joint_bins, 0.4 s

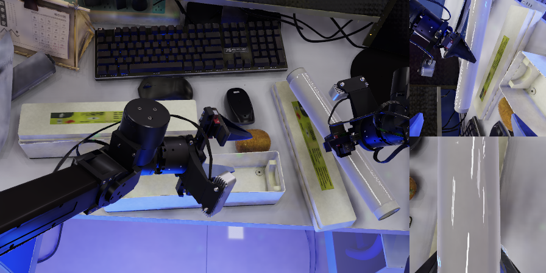R joints -15 107 85 -48 -22 -31, 427 -354 98, 38 27 -88, 36 -93 -12, 43. L joints -42 112 77 14 34 89, 357 -135 176, 19 -93 -33, -33 25 -91, 76. Camera 9 -11 848, 49 -10 -87, -5 -100 8

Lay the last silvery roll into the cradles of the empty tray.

148 119 131 106 120 111 0 128 128 128 128 128 128 222
